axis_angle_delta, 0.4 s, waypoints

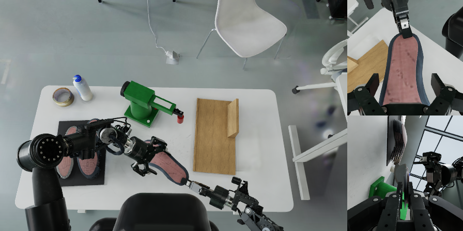R 233 -90 172, 42 90 -15, -19 25 95, 11. L 293 -6 190, -22 -71 -67, -75 56 -35, 87. Camera 67 -31 1179, 40 -1 -92, 2 -100 2

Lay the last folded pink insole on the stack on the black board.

right position: -0.1 0.0 -0.1; rotation: -0.74 0.21 0.64 0.2; gripper: 0.0
left position: -0.5 -1.9 -1.6; rotation: 0.47 -0.47 -0.75 0.7; gripper: 8.7
